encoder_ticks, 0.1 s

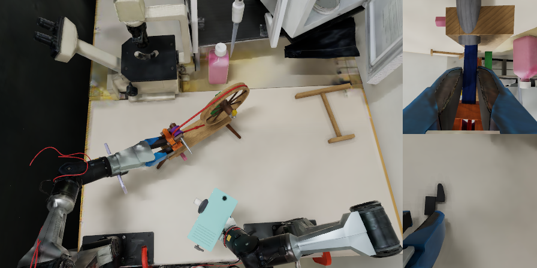R joints 100 66 -35 -34 51 -161, 76 -47 50, 38 33 -86, 80 -58 13, 34. L joints 11 77 -36 -71 58 72, 301 62 157, 36 -80 -49, 90 43 -3, 16. Camera 46 -24 984, 32 -1 -95, -7 -100 -1
3181,2801,1655,1663,2634,219,34,2169,2927,1638,1242,2704,2872,16

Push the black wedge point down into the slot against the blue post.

3151,2827,1682,1630,2567,240,34,2169,2927,1638,1242,2705,2872,0
